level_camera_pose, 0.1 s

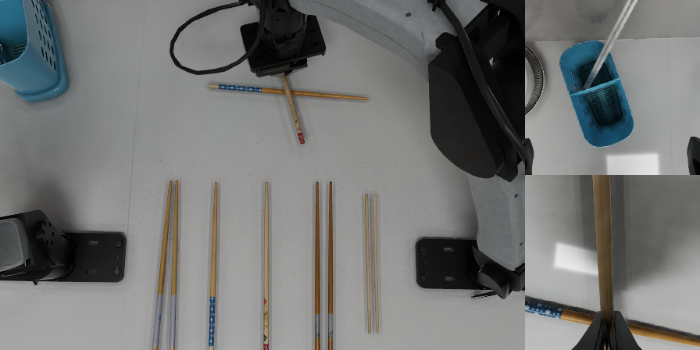R 25 678 281, 2 100 -7, 97 0 25, 6. L -341 417 286, 3 89 45, 100 -1 -4, 98. Camera 712, -1 98 18, 100 1 0
R506670320502600493597500525006 L415604322503589545600499496098

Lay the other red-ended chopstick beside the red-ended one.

R506663312501600496598500520002 L415604321
